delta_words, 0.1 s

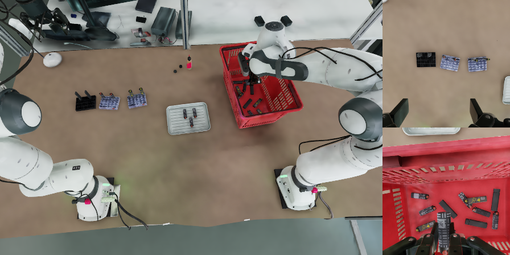R 309 927 674, -1 100 0, -15 0 99, 19. L -570 635 706, 1 100 -1, 99 -1 15, 88. Camera 1166, -1 91 41, 100 1 0

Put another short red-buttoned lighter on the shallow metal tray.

R left 54 up 68 near 21 cw 15 tipright 1 close 19
